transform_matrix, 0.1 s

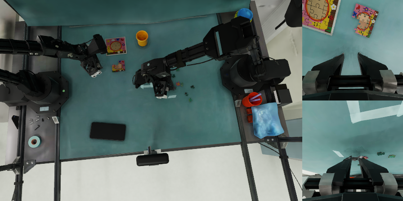R -31 -120 24, -13 -54 -83, 97 -23 0, 14. L 111 216 39, 11 -29 -95, -94 -35 0, 30. Camera -271 -8 861, 21 -1 -98, -10 -100 -1
right matrix: 0.190 0.973 -0.129 -0.031 0.812 -0.230 -0.536 -0.120 -0.552 -0.003 -0.834 0.024; gripper: 0.014
left matrix: 0.329 -0.938 0.106 0.111 -0.893 -0.346 -0.289 0.216 0.308 0.000 -0.952 0.039; gripper: 0.030

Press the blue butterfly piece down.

right matrix: 0.191 0.973 -0.128 -0.033 0.823 -0.230 -0.520 -0.119 -0.536 -0.006 -0.844 0.038; gripper: 0.010
left matrix: 0.329 -0.938 0.106 0.111 -0.893 -0.346 -0.288 0.216 0.307 0.000 -0.952 0.039; gripper: 0.031
